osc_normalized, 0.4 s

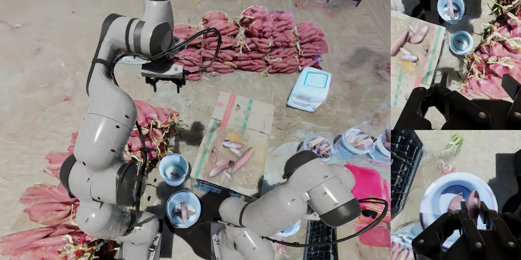R 124 -554 327, -33 0 -94, 3 100 -1, 27. L 473 99 918, -8 0 -100, 0 100 0, 89. Camera -106 -26 1547, 54 0 -84, 4 -100 2

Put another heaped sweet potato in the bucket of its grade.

[0.002, 0.005, -0.374, 0.000, 0.000, 0.000, 1.00, 0.000, 0.000, 0.000, 0.000, 0.000, 0.000, -1.00]
